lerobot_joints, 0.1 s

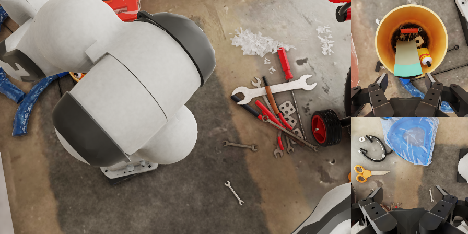R joints -1 -41 1 -154 0 112 45, 326 -211 320, -1 -2 -100, -100 0 1, 85. L joints 111 -27 -1 -169 -3 141 90, -105 505 166, 2 -1 -100, -38 -92 0, 64. Camera 16 -5 1072, 10 23 -97, 92 -40 0
{"right_j1.pos": -1.0, "right_j2.pos": -40.9, "right_j3.pos": 0.8, "right_j4.pos": -153.5, "right_j5.pos": -0.2, "right_j6.pos": 111.8, "right_j7.pos": 44.8, "right_grip.pos": 100, "left_j1.pos": 110.7, "left_j2.pos": -27.4, "left_j3.pos": -0.7, "left_j4.pos": -169.4, "left_j5.pos": -2.5, "left_j6.pos": 141.0, "left_j7.pos": 89.6, "left_grip.pos": 75}

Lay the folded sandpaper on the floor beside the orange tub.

{"right_j1.pos": -1.0, "right_j2.pos": -40.9, "right_j3.pos": 0.8, "right_j4.pos": -153.5, "right_j5.pos": -0.2, "right_j6.pos": 111.8, "right_j7.pos": 44.8, "right_grip.pos": 100, "left_j1.pos": 110.3, "left_j2.pos": -26.2, "left_j3.pos": -0.8, "left_j4.pos": -169.6, "left_j5.pos": -2.8, "left_j6.pos": 141.9, "left_j7.pos": 89.4, "left_grip.pos": 75}
